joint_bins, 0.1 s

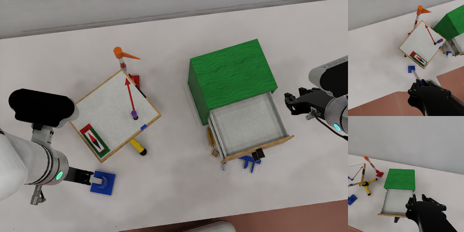R joints 36 32 34 132 44 -40 -105, 341 -288 234, 52 7 -85, 13 -99 0, 26. L joints -77 -52 158 107 78 61 -222, 281 182 231, 2 -4 -100, -42 -91 3, 12. Camera 171 13 935, 25 -6 -97, -23 -97 0

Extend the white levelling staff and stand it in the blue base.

128 128 128 128 128 128 128 112 127 126 128 127 128 129 127 0
